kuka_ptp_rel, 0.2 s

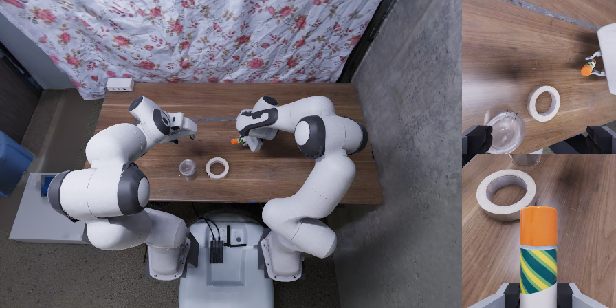R joints -33 30 45 -133 4 150 -63, 479 -81 86, -15 37 -92, 92 39 1, 26. L joints -14 -14 14 -152 -34 133 69, 398 185 230, -1 -47 -88, 0 -88 47, 78. Camera -198 -36 1257, 46 1 -89, 1 -100 -1

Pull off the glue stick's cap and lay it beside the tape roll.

R: PTP_REL {A1 -6.55, A2 1.26, A3 5.96, A4 -2.99, A5 7.47, A6 2.26, A7 -1.23}
R: GRIP(21.0)
L: PTP_REL {A1 -3.89, A2 3.99, A3 -1.05, A4 1.83, A5 -9.66, A6 1.25, A7 3.75}
